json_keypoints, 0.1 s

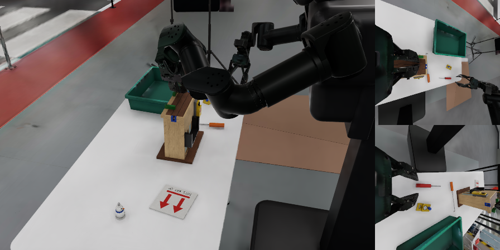R 325 -435 66, 10 64 -77, 99 -15 0, 46. L 486 -66 214, -3 -56 -83, -100 0 3, 6. Camera 152 1109 837, 21 -82 -54, -97 -25 0
{"right": {"points": [312.9, -511.0, 158.3, 292.7, -429.8, 66.3, 357.5, -439.7, 66.6]}, "left": {"points": [488.8, 0.5, 313.5, 472.8, -66.3, 214.3, 498.8, -66.3, 213.5]}}

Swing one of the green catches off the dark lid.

{"right": {"points": [313.0, -511.0, 158.1, 293.2, -429.7, 66.2, 357.3, -439.6, 66.5]}, "left": {"points": [487.0, 10.6, 338.4, 451.5, -54.7, 238.1, 520.2, -54.0, 236.9]}}
